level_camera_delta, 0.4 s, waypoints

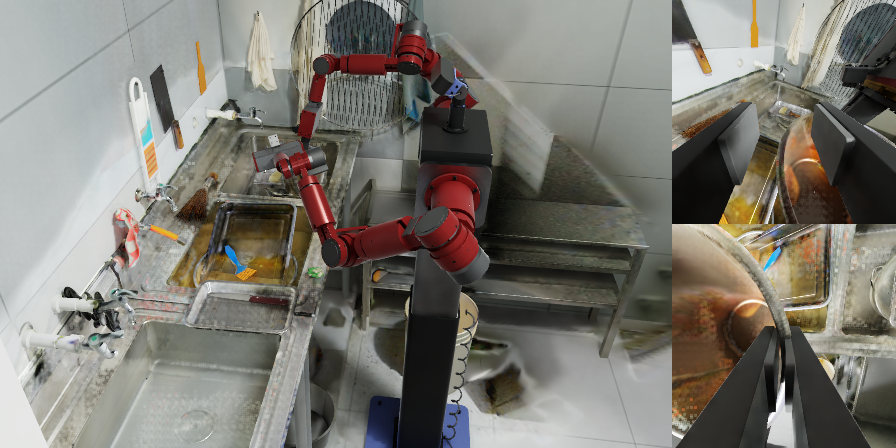R -104 910 1770, -22 96 -14, 14 17 98, 4. L -189 865 1681, -19 27 94, 95 -19 24, 40. Camera 1364, 0 56 83, 100 0 0

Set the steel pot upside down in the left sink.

R500500500500500500496 L498500504502500502499
